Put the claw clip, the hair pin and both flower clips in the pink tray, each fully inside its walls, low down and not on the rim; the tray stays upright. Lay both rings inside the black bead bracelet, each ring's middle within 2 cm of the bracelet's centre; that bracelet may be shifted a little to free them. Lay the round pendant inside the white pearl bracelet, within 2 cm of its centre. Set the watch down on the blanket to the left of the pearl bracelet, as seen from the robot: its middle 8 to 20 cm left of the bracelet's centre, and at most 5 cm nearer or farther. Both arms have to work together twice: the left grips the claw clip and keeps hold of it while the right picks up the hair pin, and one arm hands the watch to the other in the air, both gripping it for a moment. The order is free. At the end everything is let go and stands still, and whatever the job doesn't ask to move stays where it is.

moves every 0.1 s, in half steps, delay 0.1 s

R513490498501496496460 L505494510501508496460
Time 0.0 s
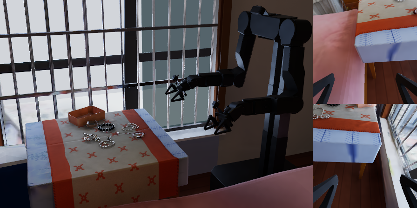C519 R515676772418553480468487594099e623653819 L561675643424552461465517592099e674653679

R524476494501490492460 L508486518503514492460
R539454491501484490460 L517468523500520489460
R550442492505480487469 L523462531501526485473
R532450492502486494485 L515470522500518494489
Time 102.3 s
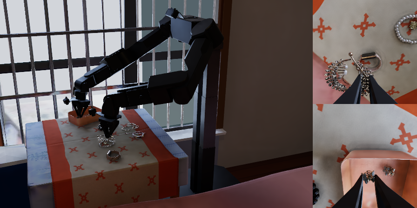C519 R390686715490599491429499571018e443609775 L443670615485599499535506593011e521596593

R494516504
R495514502
R496510500
R494510500
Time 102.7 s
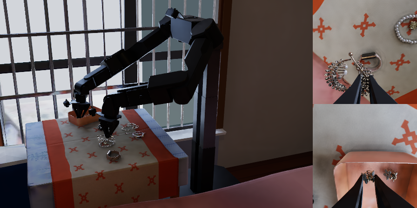C519 R390690716490599491430499571018e443610773 L443670615485599499535506593011e521596593

R494510498
R494506498
R496500499
R494498500
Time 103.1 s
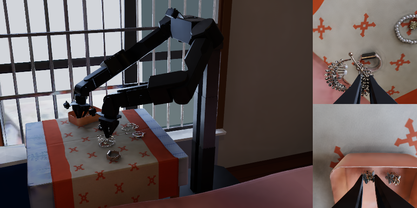C519 R390691715490599491430499571018e443610772 L443670615485599499535506593011e521596593

R494496500
R494496500
R494496500500500500514
R494496498500500500510
R494494498499500502505
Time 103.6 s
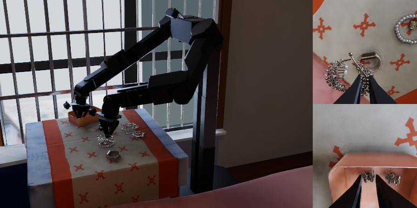C519 R390692716490599492430499571028e443610771 L443670615485599499535506593011e521596593

R495494496
R497496497
R498496499
hold
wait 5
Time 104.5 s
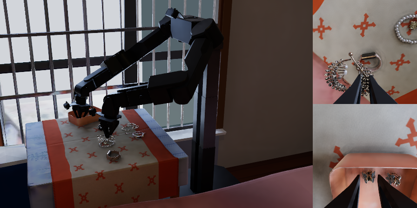C519 R390692715490599491429499571028e443610771 L443670615485599499535506593011e521597593

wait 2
R493484502 L487500519
R488470504 L473500537
R484450503 L462502563
R485438505 L455502571
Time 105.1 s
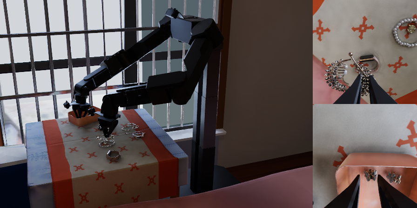C519 R390688715491599492428499570028e443609773 L440671621485599499534506594011e517598595

R489438500 L454498562
R499440502497502503540 L453496557
R505440504497504503540 L453496557
R511440506495502502540 L451498563
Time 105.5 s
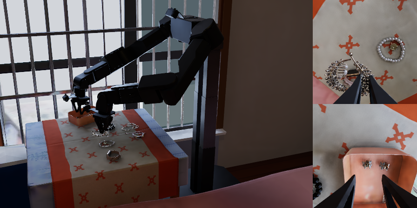C519 R390678716489599493430497571061e442606778 L432672633485599500535505594011e508601602

R506460502496500500538 L466496541
R525478514495506502526 L466496539
R545488529497512503511 L461498543
R566494540496510500500 L452498559497502501500
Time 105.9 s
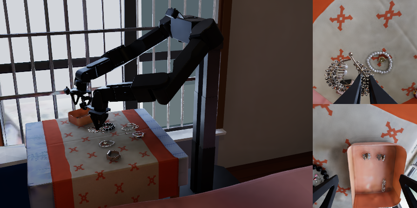C519 R393670718486599491434497575098e443606785 L426672642485599499534506594011e501603609

R555508525 L465494549
R551504523497504501500 L466494539
R552496532497512503500 L463498537
R571502543496510500500e528502564 L456498550
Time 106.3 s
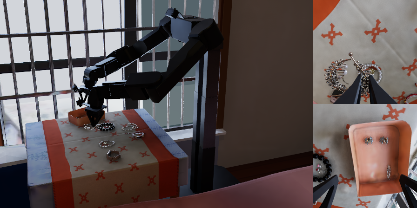C519 R402670723485598491439498579098e447608794 L420672651485599500536506593011e494603616

R552506528e515496540 L467494543e463486537
R547500524500504500500 L475494527e471484526
R548502526499510502500 L479494511
R556506527500504500500 L481498512
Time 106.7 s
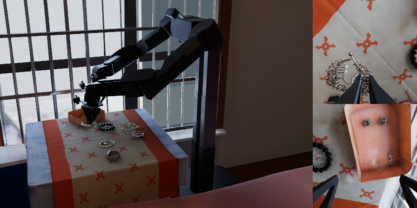C519 R413670730483598491445498583098e451608803 L415672659485599499536507593011e488602623

R544506525498504499500 L483498522
R529502519497504501500 L484494520
R525504518500506500500e506492519 L486494508
R519502518e503490516 L491494501
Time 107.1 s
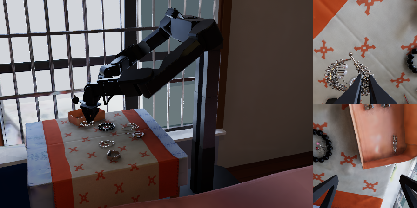C519 R419670733482598490447499585098e454609807 L413673662485599499536506593011e486602626

R520502516 L494494500
R511496510499504502500 L493494502
R512500513 L493494502e491484501
R514502514 L493494502e491482501
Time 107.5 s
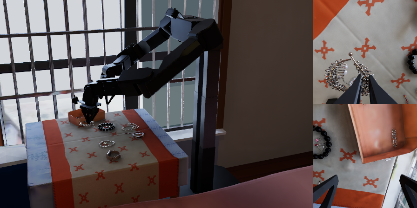C519 R422669734481598490449499586098e455608809 L413673662486599500536505593011e486601626

R515506516501504498500 L494492498
R508506514
R505506508e500494506
R501506509e499494504
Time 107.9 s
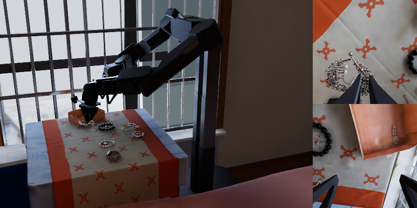C519 R424670735481598490450499587098e456608810 L412672662485599499536507593011e485600626

R503504510
R496498505
R496498505
R496498505
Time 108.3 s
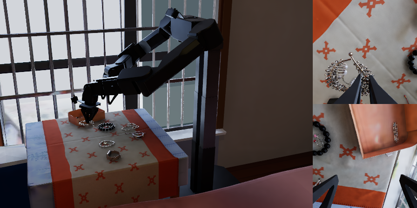C519 R424671736482598491450499587098e456608810 L412672662485599498536507593011e485600626

R497498503
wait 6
B501500495
B501500489
B501500484
B500500482
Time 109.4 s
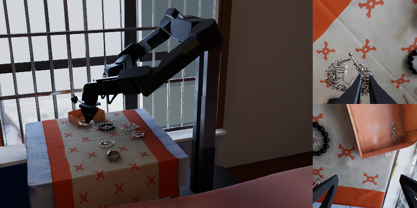C519 R424670738482598491451499587098e457608812 L412672663485599499537507593011e484600627

B500500480
B500500480
B500500480
B500500480
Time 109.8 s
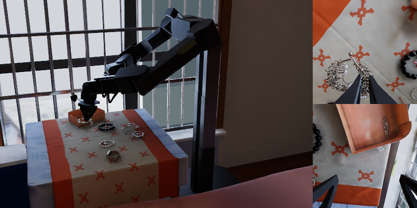C519 R425670743482598492454499589098e459608815 L410672669485599499540507591011e480600630

B500500480
B500500480
B500500480
B500500480
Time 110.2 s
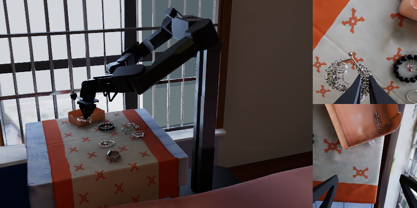C519 R425670748481598493458499591098e463608819 L407672675485599500544507590011e477600633

B500500480
B500500480
B500500480
B500500481
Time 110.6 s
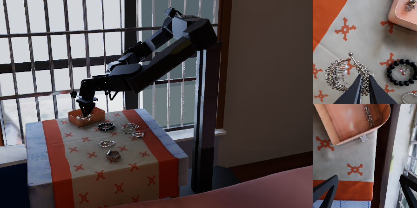C519 R426670754481598493462499592098e467608824 L405672682485599500547507588011e473600637

B500500481
B500500481
B500500480
B500500480
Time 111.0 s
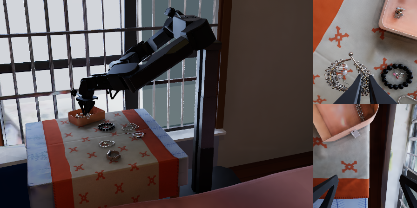C519 R427670759481598494465499594098e470608827 L404672687485599501550507586011e470600641

B500500480
B500500480
B500500480
B500500480
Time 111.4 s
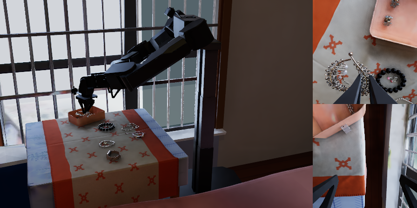C519 R429670765481598495469499595098e475608831 L402672694485599502554507584011e466600645

B500500480
B500500480
B500500480
B500500480
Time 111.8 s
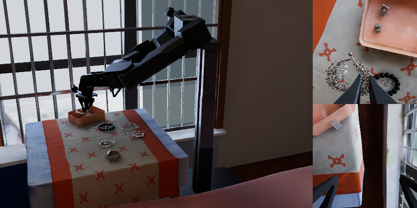C519 R430670770480598496473499596098e479608835 L401672701485599502557507582011e463600649

B500500481
B500500481
B500500480
B500500480
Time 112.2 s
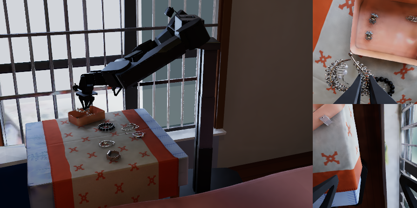C519 R432670776480598496477499597098e483608838 L400672707485599503560507579011e460600653

B500500480
B500500480
B500500480
B500500480
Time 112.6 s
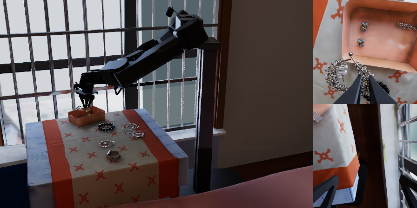C519 R434670780480598497480499598098e487608841 L400672713485599503563507577011e457600657

B500500480
B500500480
B500500481
B500500481
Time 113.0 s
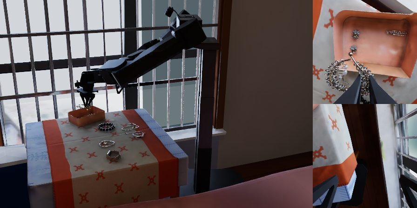C519 R436670786480598498484499599098e492608844 L399672720485599504567507574011e454600662

B500500481
B500500480
B500500480
B500500480
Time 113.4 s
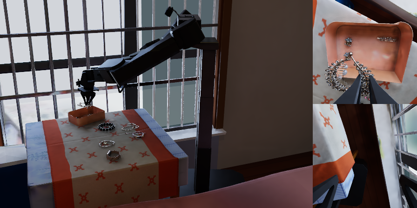C519 R439670791480598499488499599098e497608847 L399672727486599504569507572011e452600666

B500500486
B500500491
hold
hold
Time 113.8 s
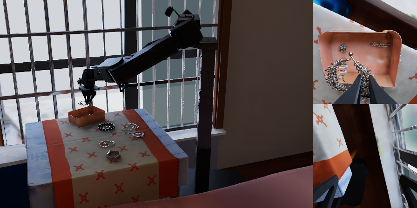C519 R441670794480598499491499600098e500608848 L399672731486599505571507570011e450600669

hold
hold
L499514514
L500528526
L504550522
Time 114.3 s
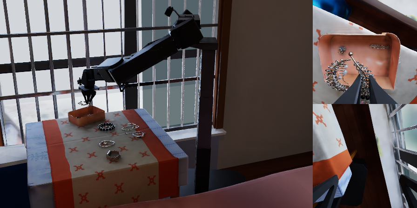C519 R441670794480598499491499600098e500608849 L398673734485599506571507570011e450600672

L505566508
L507576487496498494500
L511572481496498494500
L507556485
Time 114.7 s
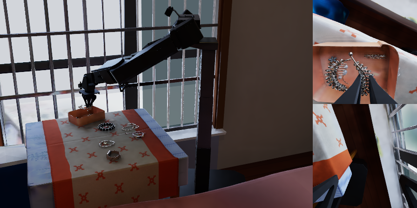C519 R441670794480598499491499600098e500608849 L398682737485599507572506569011e451603678

L507536489
L507532491
L510534495
L512536493
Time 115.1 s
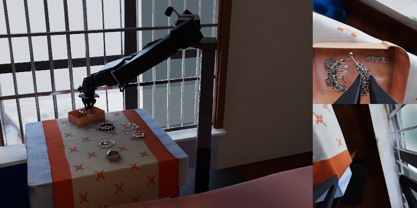C519 R441670794480598499491499600098e500608849 L397686736485599507572506570011e451604680

L514536493
L510534493
L510528493
L512526493
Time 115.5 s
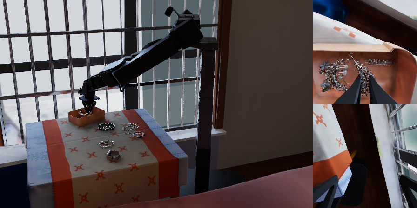C519 R441670794480598499491499600098e500608849 L397689736485599507572506570011e452605682

L512528493
L512526493
L514522495
L512518495
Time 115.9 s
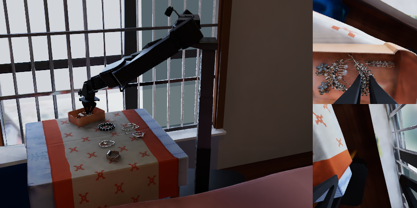C519 R441670794480598499491499600098e500608849 L397691736485599507571506570011e452606683

L510518495
L510518495498500498514
L512516495496500498510
L510512497498500498506
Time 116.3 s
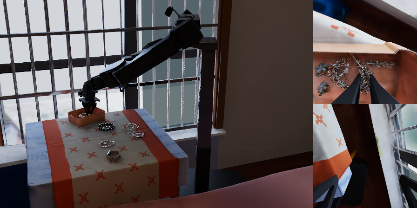C519 R441670794480598499491499600098e500608849 L398692735485599506571506570021e452606683

L506506500
hold
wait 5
L494486496
L487470491
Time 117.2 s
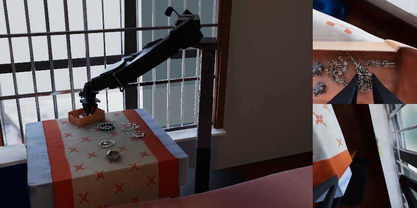C519 R441670794480598499491499600098e500608849 L399693735486599505572506569021e453606683

L486440495
L481416489
L478392498504500506540
L482384507506500506540
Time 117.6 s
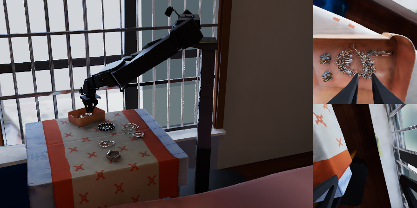C519 R441670794480598499491499600098e500608849 L400684734488599503572507569028e451604678

L489402511506502504540
L488418507504502504540
L488450501504500502534
L488472499504498502518
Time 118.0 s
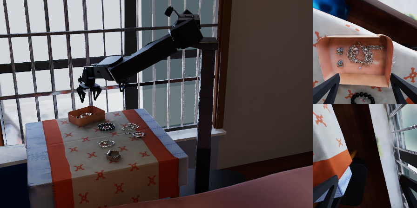C519 R441670794480598499491499600098e500608849 L399668735487599505573507568094e449598672

L487486493502496502506
L489488493
L490488495
L489488493
L490488495
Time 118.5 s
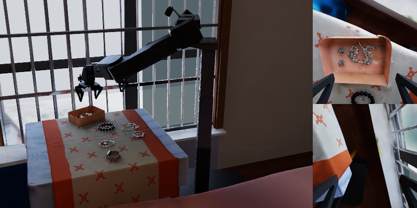C519 R441670794480598499491499600098e500608849 L399668735487599505572506569099e449598671

L492490497
L496494500
hold
hold
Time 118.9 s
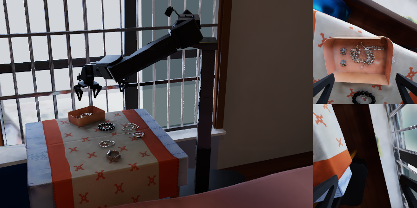C519 R441670794480598499491499600098e500608849 L398667735486599505572506569099e449597671

hold
hold
hold
hold
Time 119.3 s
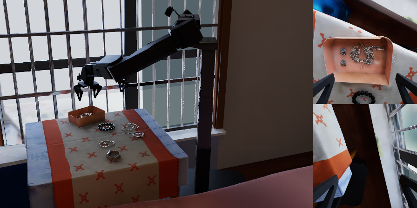C519 R441670794480598499491499600098e500608849 L398667735486599505572506569099e449597671

hold
hold
hold
hold
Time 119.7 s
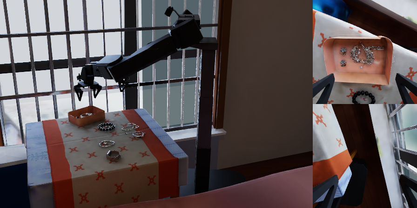C519 R441670794480598499491499600098e500608849 L398667735486599505572506569099e449597671

hold
hold
hold
hold
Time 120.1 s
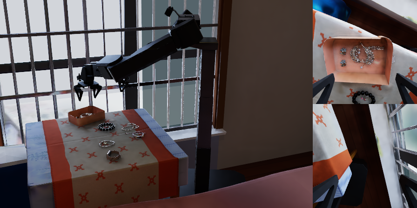C519 R441670794480598499491499600098e500608849 L398667735486599505572506569099e449597671

done
